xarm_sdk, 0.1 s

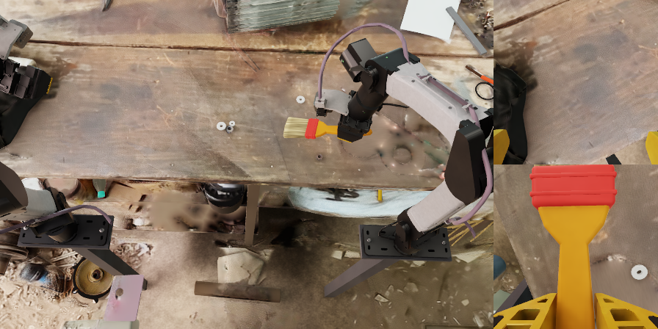R 241 -248 111, -3 16 -99, 97 -24 -7, 24. L 269 449 252, 48 -25 -84, -42 -91 4, 94. Camera -253 -15 1011, 40 0 -92, 3 -100 2
right.set_servo_cartesian([240.9, -247.6, 110.9, -176.0, -8.7, 75.6])
right.set_gripper_position(216)
left.set_servo_cartesian([268.5, 448.5, 252.3, 177.6, -32.7, -23.4])
left.set_gripper_position(845)

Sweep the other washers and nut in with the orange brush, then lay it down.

right.set_servo_cartesian([226.5, -280.2, 126.0, -179.3, -8.0, 76.6])
right.set_gripper_position(0)
left.set_servo_cartesian([268.6, 448.5, 252.5, 177.6, -32.8, -23.4])
left.set_gripper_position(850)
